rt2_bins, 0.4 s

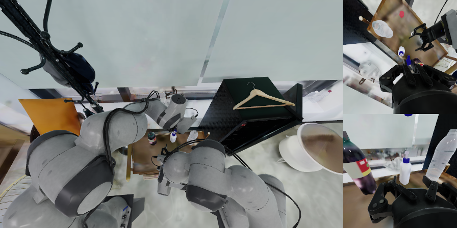R 383 -19 766, 94 -25 -25, -26 -97 0, 87. L 449 -28 940, 0 1 -100, -67 74 1, 21. Camera 98 48 1737, 51 -7 -86, -7 -100 4

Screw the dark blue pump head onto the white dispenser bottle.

0 128 128 128 128 128 128 0 129 128 128 128 128 252 255
